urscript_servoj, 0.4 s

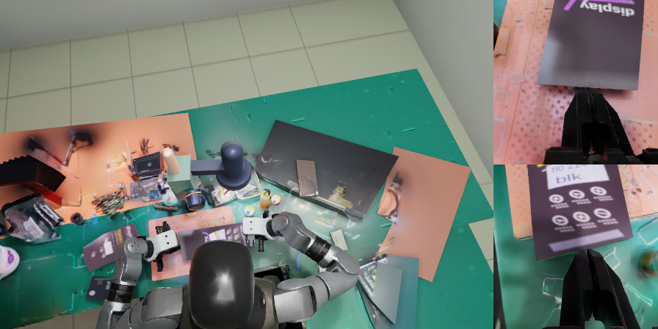R joints -30 -53 36 -30 17 45 52, 198 -51 34, 0 63 -78, 100 -1 -1, 0. L joints 11 49 10 -29 1 26 -77, 170 162 28, 16 -60 -78, -96 -28 2, 0. Camera -19 -32 1066, 40 -2 -91, -3 -100 1
servoj([-0.5238, -0.9264, 0.6293, -0.5237, 0.2929, 0.7804, 0.9125]) # right
rq_move(255) # right
servoj([0.1870, 0.8538, 0.1737, -0.5105, 0.0158, 0.4578, -1.3455]) # left
rq_move(255) # left

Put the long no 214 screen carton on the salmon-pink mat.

servoj([-0.6951, -0.5649, 0.8309, -0.4775, 0.1659, 1.0037, 0.8567]) # right
servoj([0.2641, 0.9852, 0.3155, -0.1661, -0.1203, 0.1039, -1.3944]) # left
